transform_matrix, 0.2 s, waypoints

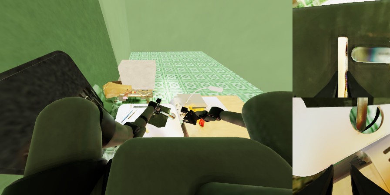R 400 -264 102, 20 38 -90, 88 -47 0, 23. L 544 -45 30, 42 -24 -88, -50 -87 0, 12. Base. Camera 64 58 726, 69 0 -72, 0 -100 0
right matrix: 0.424 0.883 0.201 0.400 0.799 -0.469 0.377 -0.264 0.427 0.001 -0.904 0.102; gripper: 0.023
left matrix: 0.762 -0.497 0.415 0.544 -0.437 -0.868 -0.236 -0.045 0.478 -0.002 -0.878 0.030; gripper: 0.012
base: 0.000 0.000 0.000

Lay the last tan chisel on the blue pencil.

right matrix: 0.424 0.883 0.200 0.400 0.799 -0.469 0.376 -0.263 0.426 0.001 -0.905 0.102; gripper: 0.024
left matrix: 0.760 -0.497 0.420 0.545 -0.437 -0.868 -0.236 -0.046 0.482 -0.004 -0.876 0.050; gripper: 0.000
